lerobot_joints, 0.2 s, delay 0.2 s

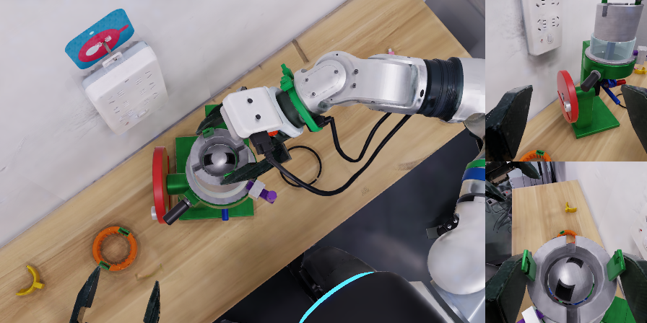R joints -74 -68 48 -15 72 35 34, 281 -18 302, 16 86 -48, 98 -20 -3, 63. L joints 21 79 -13 -11 -64 -40 -32, 226 167 244, 62 -78 -5, -78 -62 0, 69. Camera 127 59 1050, 17 -12 -98, -60 -80 0
{"right_j1.pos": -74.0, "right_j2.pos": -68.3, "right_j3.pos": 47.9, "right_j4.pos": -14.5, "right_j5.pos": 71.6, "right_j6.pos": 34.8, "right_j7.pos": 33.6, "right_grip.pos": 79, "left_j1.pos": 21.4, "left_j2.pos": 79.4, "left_j3.pos": -13.4, "left_j4.pos": -11.3, "left_j5.pos": -63.9, "left_j6.pos": -40.5, "left_j7.pos": -32.5, "left_grip.pos": 87}

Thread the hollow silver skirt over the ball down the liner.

{"right_j1.pos": -70.3, "right_j2.pos": -66.9, "right_j3.pos": 50.1, "right_j4.pos": -14.4, "right_j5.pos": 67.4, "right_j6.pos": 30.5, "right_j7.pos": 32.6, "right_grip.pos": 63, "left_j1.pos": 21.4, "left_j2.pos": 79.4, "left_j3.pos": -13.4, "left_j4.pos": -11.3, "left_j5.pos": -63.9, "left_j6.pos": -40.5, "left_j7.pos": -32.5, "left_grip.pos": 88}
